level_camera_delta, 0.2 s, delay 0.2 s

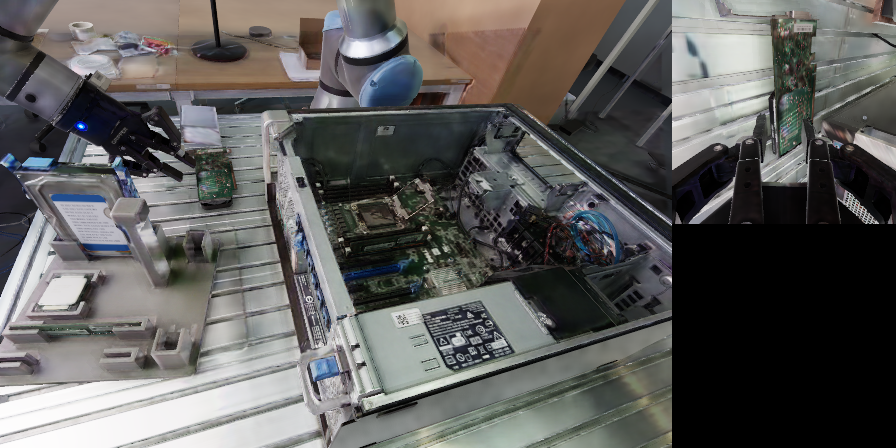R -223 372 460, 66 72 20, 69 -69 20, 33. Camera 418, 9 72 69, 99 -12 0

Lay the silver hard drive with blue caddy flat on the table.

R498465500491500530519
